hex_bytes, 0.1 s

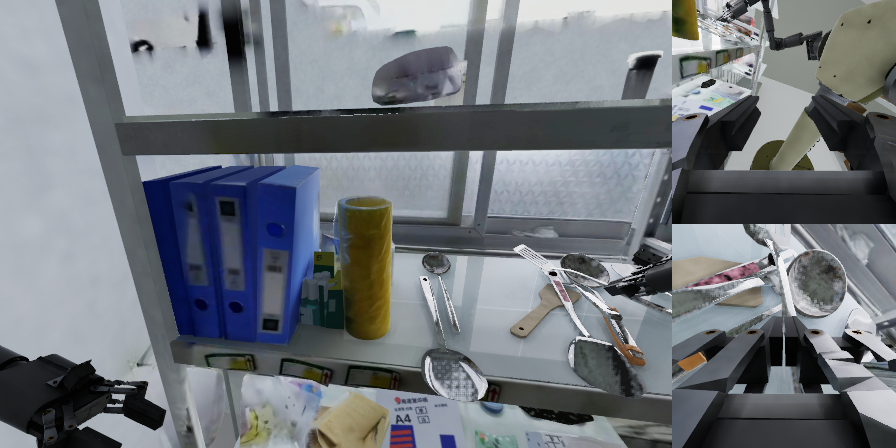R 616 356 566, 0 70 71, 84 -39 39, 2. L -263 366 263, 94 19 -27, -19 -36 -91, 54. Base. Camera 403, -1 32 95, 100 2 0

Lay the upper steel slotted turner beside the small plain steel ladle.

7E77EE81680A7F0800A518008008008008008004A3800800800
